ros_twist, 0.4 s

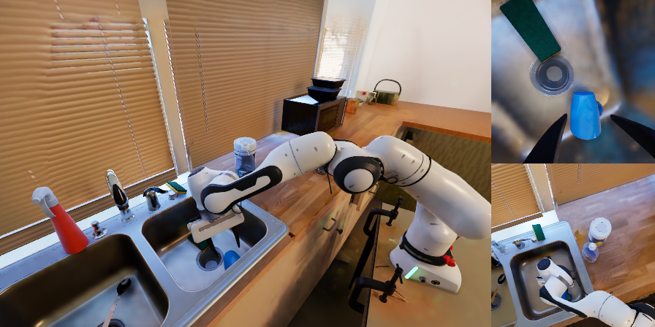R 609 320 157, -36 3 -93, -56 -81 19, 81. Camera 250 736 855, 48 -73 -49, -84 -54 -1

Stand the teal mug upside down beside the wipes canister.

twist: {linear: {x: -0.024, y: 0.009, z: -0.068}, angular: {x: -0.16, y: 0.10, z: 0.08}}
gripper: {position: 0.081}
